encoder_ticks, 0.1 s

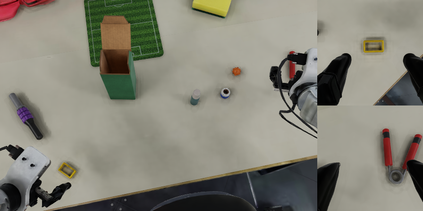R joints -30 -85 32 2 107 16 -27, 345 -340 66, 74 -24 -63, -34 -94 -4, 81. L joints -18 124 -45 -23 -79 3 -27, 216 231 69, 36 -39 -85, -72 -69 1, 62. Camera 103 28 672, 34 -7 -94, -20 -98 0
1709,1079,2407,2072,3271,2234,1742,81,1848,3460,1537,1782,1154,2086,1738,62

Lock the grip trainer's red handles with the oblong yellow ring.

1723,1126,2337,2124,3249,2285,1691,82,1848,3460,1537,1782,1154,2086,1738,62
